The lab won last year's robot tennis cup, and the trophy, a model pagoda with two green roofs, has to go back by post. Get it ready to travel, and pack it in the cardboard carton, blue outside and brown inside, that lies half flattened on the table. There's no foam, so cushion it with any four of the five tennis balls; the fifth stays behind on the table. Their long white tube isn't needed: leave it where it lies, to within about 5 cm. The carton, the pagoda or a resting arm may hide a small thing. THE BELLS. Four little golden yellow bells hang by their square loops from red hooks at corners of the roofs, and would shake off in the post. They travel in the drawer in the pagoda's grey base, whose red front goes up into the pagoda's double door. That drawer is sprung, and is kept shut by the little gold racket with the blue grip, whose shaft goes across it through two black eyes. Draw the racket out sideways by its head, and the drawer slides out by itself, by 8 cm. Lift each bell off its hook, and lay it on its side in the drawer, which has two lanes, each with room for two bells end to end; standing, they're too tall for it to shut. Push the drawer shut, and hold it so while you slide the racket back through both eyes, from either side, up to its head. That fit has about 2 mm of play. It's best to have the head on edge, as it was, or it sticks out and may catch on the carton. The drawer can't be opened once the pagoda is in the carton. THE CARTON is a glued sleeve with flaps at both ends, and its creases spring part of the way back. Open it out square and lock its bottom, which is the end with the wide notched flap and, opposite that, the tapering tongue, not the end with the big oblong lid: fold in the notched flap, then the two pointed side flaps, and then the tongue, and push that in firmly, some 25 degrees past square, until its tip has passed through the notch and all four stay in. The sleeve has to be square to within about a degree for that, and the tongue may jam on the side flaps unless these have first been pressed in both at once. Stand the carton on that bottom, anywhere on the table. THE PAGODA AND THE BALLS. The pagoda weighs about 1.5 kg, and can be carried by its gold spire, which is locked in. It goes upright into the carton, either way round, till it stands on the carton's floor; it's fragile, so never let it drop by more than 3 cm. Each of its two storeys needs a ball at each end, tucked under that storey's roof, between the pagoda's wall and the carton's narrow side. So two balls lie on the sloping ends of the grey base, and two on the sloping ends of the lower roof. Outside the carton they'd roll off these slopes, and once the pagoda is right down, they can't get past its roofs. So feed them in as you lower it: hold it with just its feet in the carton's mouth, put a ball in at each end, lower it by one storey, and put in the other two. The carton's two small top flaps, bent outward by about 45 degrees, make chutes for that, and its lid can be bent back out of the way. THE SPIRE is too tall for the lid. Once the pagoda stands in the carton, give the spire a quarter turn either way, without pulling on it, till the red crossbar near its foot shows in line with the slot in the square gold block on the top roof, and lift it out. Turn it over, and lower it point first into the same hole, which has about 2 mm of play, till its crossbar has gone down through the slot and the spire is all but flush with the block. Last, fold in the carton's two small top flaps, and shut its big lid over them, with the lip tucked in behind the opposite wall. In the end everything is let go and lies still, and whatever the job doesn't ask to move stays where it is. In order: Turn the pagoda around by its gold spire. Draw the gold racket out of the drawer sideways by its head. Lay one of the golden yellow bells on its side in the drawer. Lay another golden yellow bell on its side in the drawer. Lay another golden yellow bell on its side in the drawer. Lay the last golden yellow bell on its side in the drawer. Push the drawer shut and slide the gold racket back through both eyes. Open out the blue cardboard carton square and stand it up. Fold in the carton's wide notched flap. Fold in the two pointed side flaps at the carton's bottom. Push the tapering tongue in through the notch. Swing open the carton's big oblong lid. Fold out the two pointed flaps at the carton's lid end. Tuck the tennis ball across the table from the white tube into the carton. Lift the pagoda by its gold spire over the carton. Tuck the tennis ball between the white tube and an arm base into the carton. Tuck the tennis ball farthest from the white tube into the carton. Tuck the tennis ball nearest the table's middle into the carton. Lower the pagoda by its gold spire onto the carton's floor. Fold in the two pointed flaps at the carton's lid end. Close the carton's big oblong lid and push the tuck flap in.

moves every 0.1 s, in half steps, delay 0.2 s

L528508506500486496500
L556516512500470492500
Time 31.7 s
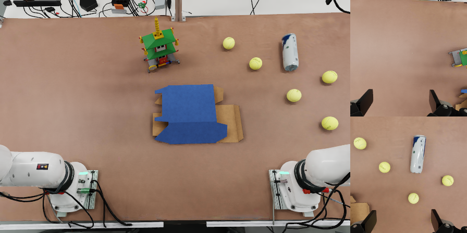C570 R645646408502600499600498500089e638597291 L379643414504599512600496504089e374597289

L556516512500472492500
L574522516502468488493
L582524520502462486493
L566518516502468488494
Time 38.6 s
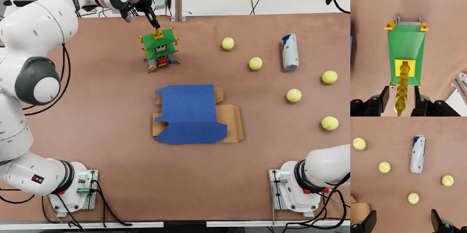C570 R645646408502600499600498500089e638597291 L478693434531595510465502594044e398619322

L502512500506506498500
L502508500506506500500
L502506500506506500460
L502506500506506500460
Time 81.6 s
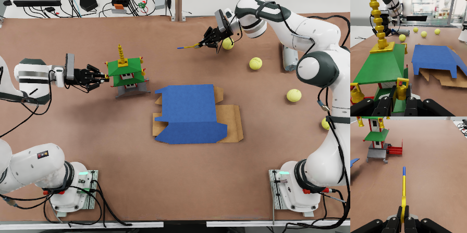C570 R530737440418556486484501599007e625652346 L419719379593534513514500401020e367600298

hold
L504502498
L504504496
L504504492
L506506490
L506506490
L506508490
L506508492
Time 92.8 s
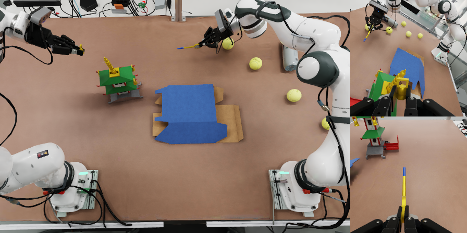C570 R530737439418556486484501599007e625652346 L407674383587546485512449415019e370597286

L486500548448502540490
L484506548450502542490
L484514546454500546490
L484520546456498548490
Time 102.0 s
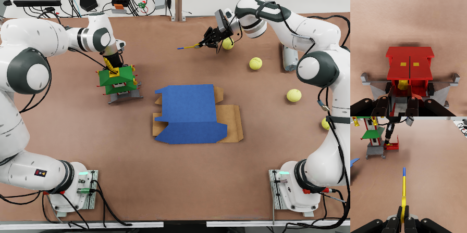C570 R530737439418556486484501599007e625652346 L423753392507591460598500518023e387621327

hold
L502480504
L500460510
L496424522
L492394532498502498500
L486368548494510492500
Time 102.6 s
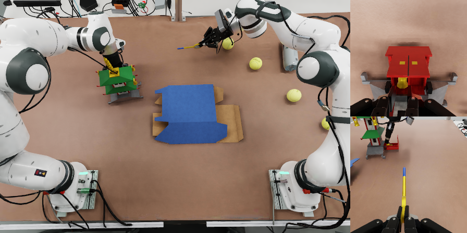C570 R530737439418556486484501599007e625652346 L423751392508591460598499518023e387620326

L480356560494514484500
L472354564492520476500
L466358562492524470500
L458368550492526464500
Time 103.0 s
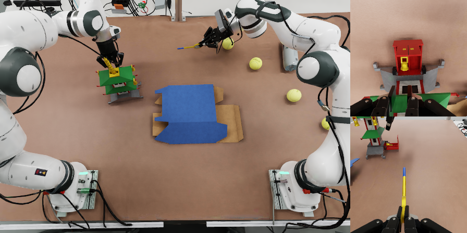C570 R530737439418556486484501599007e625652346 L421732398511591459599494513023e384616323

L454376540494528462500
L450394522498528458500
L448406508500528456500
L446424490502528456500
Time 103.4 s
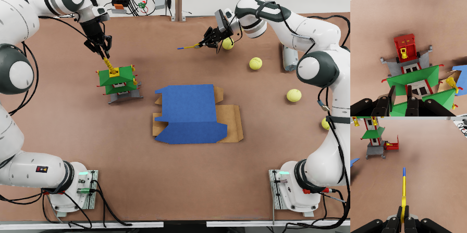C570 R530737439418556486484501599007e625652346 L414712404521587456597476500023e379615323

L444436478504528456500
L446452468508526456500
L448464460510524456500
L450476448512522456500
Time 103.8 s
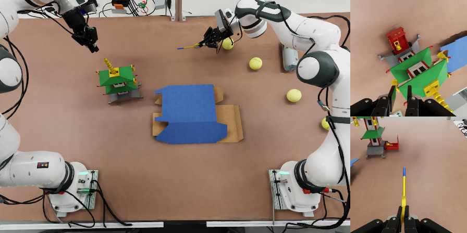C570 R530737439418556486484501599007e625652346 L406700403535582455587454485023e373613320

L452484440514520458500
L456492436518520458495
L460498434520518458495
L464504436524516460495
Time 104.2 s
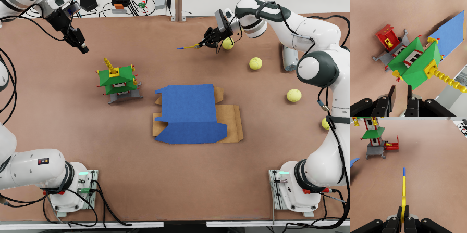C570 R530737439418556486484501599007e625652346 L398696398549576456571437470023e367609315

L468510440528514462500
L472518444530512464500
L476520446532510464500
L480524448534508466500
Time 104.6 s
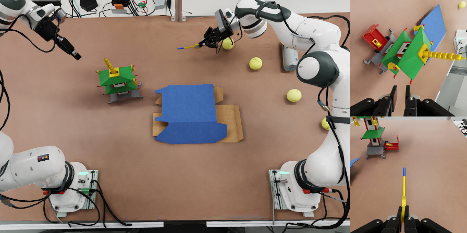C570 R530737439418556486484501599007e625652346 L392696389562568460552427455018e364605308

L482526450536506466500
L486528454540506468500
L490528456540504470500
L494528462542502472500
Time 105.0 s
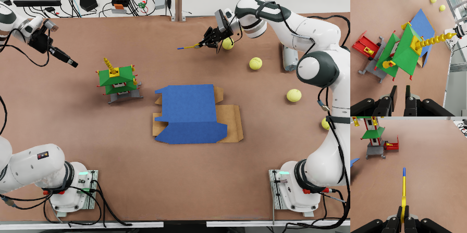C570 R530737439418556486484501599007e625652346 L389700382573561469534428439018e363602302

L498528464542502474500
L504528468544502476500
L508528472544500478500
L512528476546498480500
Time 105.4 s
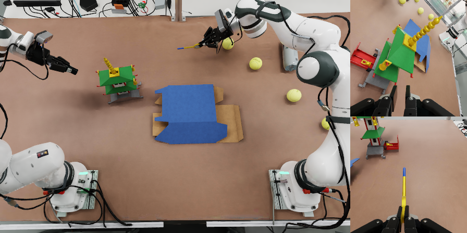C570 R530737439418556486484501599007e625652346 L388704377582553480521439424018e362600297

L514528480546498482500
L520528484548496484500
L522528486548496486500
L526526490546494488500
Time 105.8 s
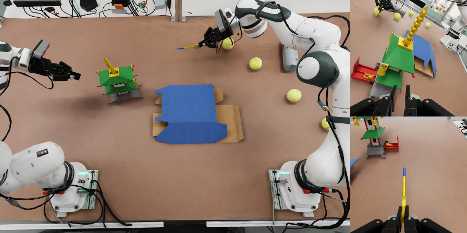C570 R530737439418556486484501599007e625652346 L390709374589546493515458411018e363599294

L526522494542496492500
L522516496534496494500
L518510500528496496500
L516506502522496498500
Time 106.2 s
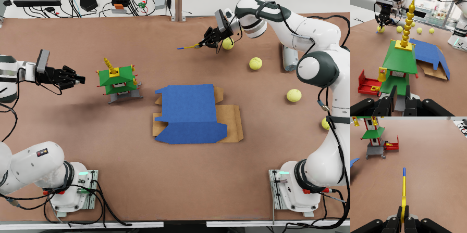C570 R530737439418556486484501599007e625652346 L394713373592539506515480403018e363599293

L516504504520498500500
L518504504518498500500
L520504504518498500500
L518504504514498500500
